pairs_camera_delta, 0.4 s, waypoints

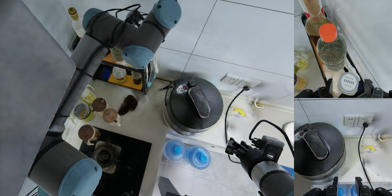R 325 163 571, 13 -17 98, 96 27 -9, 35. L -50 -231 700, -34 -3 94, 68 -69 23, 63. Camera 1020, 0 -31 -95

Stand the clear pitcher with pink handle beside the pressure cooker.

R: position x=+0 y=+0 z=+0 grip=+1 | L: position x=+11 y=+14 z=-52 rotation rx=+0.0 ry=-0.1 rz=+0.1 grip=-1
